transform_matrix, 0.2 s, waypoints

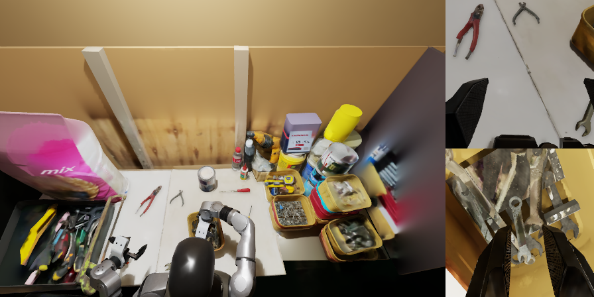R 255 14 91, -17 9 -98, 21 98 5, 24. L 160 291 187, 76 -27 -59, -31 -95 4, 82. Camera -50 -61 1051, 66 0 -75, 3 -100 2
right matrix: -0.963 0.212 -0.169 0.255 0.199 0.976 0.088 0.014 0.184 0.051 -0.982 0.091; gripper: 0.024
left matrix: 0.570 -0.309 0.761 0.160 -0.151 -0.950 -0.272 0.291 0.808 0.041 -0.588 0.187; gripper: 0.082

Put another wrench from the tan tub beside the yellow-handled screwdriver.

right matrix: -0.964 0.217 -0.154 0.260 0.204 0.974 0.094 0.021 0.170 0.059 -0.984 0.089; gripper: 0.025
left matrix: 0.570 -0.309 0.761 0.160 -0.151 -0.950 -0.272 0.291 0.807 0.040 -0.589 0.187
